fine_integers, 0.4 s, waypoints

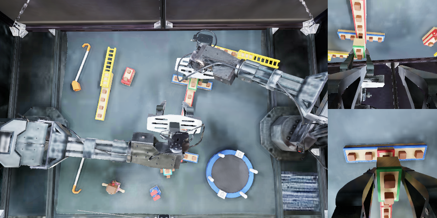R 203 -112 77, 1 -1 -100, -21 -98 1, 31. L 90 -34 183, 61 -3 -79, 7 100 2, 49. Camera 0 -7 853, 11 1 -99, 0 -100 -1
20329,-11230,7653,31124,-3333,160,3051,9007,-3392,18313,1014,24835,-60,4887

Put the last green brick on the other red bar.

20076,-11252,6788,31147,-3197,-40,0,9001,-3368,18366,1014,24854,-41,5008
